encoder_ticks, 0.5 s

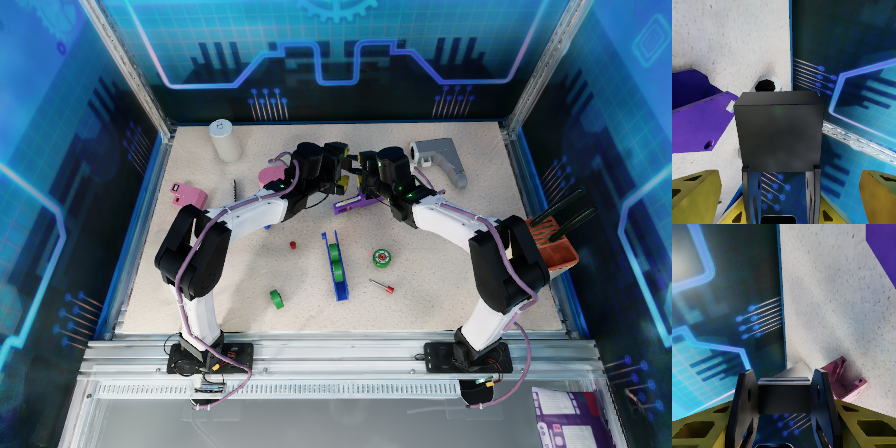R joints 29 98 62 9 1 105, 444 -62 178, 79 42 -45, -51 2 -86, 40. L joints -34 108 72 12 5 -105, 450 -21 182, 70 -58 -41, 49 -3 87, 71. Camera -164 -8 951, 49 1 -87, 0 -100 -2
2377,3160,2751,2152,2062,3248,40,1659,3273,2867,2182,2110,849,71

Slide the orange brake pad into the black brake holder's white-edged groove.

2378,3159,2750,2154,2057,3245,27,1665,3199,2797,2169,2110,852,71
